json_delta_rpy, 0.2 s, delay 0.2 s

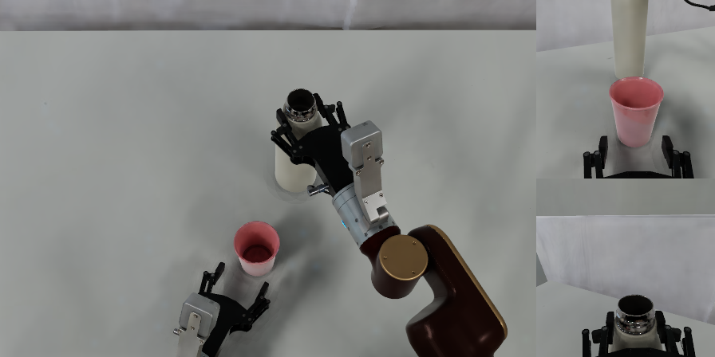R 575 28 214, 88 47 -2, 47 -88 0, 49. L 384 111 38, 88 -39 -27, -41 -91 0, 66. Camera 86 64 1043, 42 1 -91, 2 -100 0

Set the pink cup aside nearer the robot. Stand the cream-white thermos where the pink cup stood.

{"right": {"position": {"x": -11.8, "y": 23.8, "z": 0.7}, "rotation": {"roll": 0.2, "pitch": -0.1, "yaw": 2.5}, "grip": 0.49}, "left": {"position": {"x": 2.2, "y": 9.0, "z": 8.8}, "rotation": {"roll": -0.3, "pitch": -1.2, "yaw": 0.6}, "grip": 1.00}}
